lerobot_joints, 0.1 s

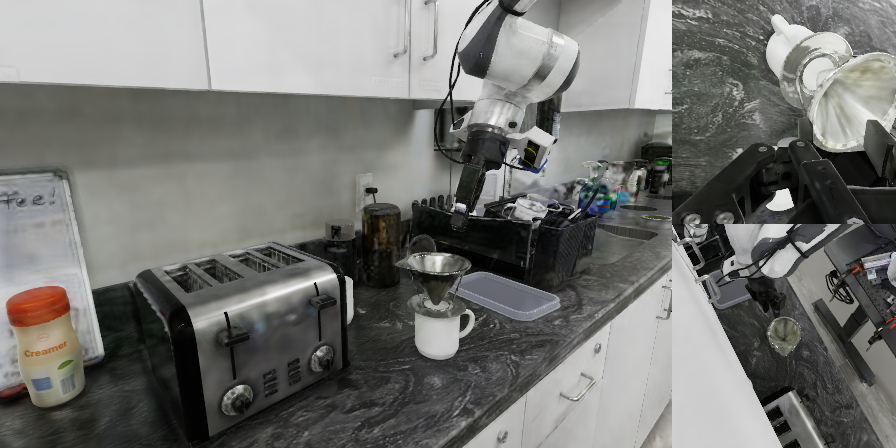R joints -5 10 -13 -120 33 119 -62, 543 -63 228, 4 45 -89, -42 82 39, 40. Camera 173 513 390, 76 -60 -24, -63 -78 -3
{"j1.pos": -4.6, "j2.pos": 9.8, "j3.pos": -12.6, "j4.pos": -120.4, "j5.pos": 32.8, "j6.pos": 119.5, "j7.pos": -61.9, "grip.pos": 46}

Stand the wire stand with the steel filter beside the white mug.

{"j1.pos": -5.3, "j2.pos": 11.4, "j3.pos": -12.6, "j4.pos": -118.0, "j5.pos": 34.0, "j6.pos": 117.3, "j7.pos": -64.0, "grip.pos": 46}
